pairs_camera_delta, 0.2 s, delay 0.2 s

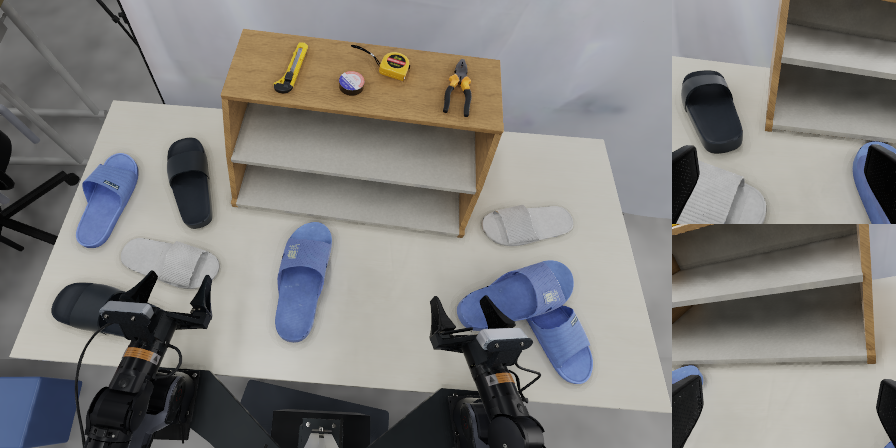R 230 146 721, -16 -75 64, 95 5 30, 99. L -287 105 718, 15 -77 62, 99 7 -15, 99. Camera 893, 3 -42 -91

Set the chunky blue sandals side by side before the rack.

R: position x=+32 y=-5 z=+14 rotation rx=-14.8 ry=-0.5 rz=+12.7 | L: position x=+35 y=+10 z=+15 rotation rx=-17.4 ry=+3.1 rz=+7.7
